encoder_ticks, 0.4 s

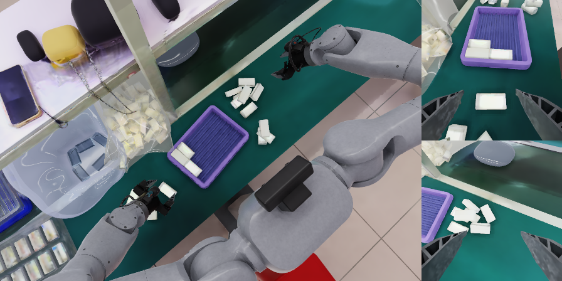R joints -43 17 15 -114 77 26 15, 347 -393 191, 49 22 -84, 39 -92 -1, 82. L joints -35 -35 96 -113 -58 -18 -12, 272 219 90, 16 -59 -79, -97 -26 0, 81. Camera 120 124 1089, 18 -15 -97, -64 -77 0
1554,2244,2217,755,2925,2347,2221,82,1648,1654,3145,759,1384,1845,1910,81

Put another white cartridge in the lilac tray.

1554,2244,2217,755,2925,2347,2221,82,1705,1478,3055,735,1224,2049,1990,83
